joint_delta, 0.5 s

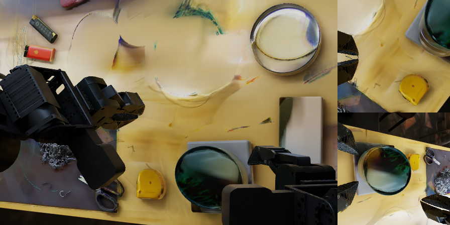R joints 12 -38 35 -120 18 26 51, 209 -38 57, 0 64 -77, 100 0 0, 51. L joints -32 50 -67 -106 -43 0 -74, 317 179 43, -3 -3 -100, -59 81 0, 8. Camera 297 -196 718, 3 42 -91, 1 -91 -42

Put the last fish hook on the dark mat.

R500500500500500500500499 L734682594328550738633492
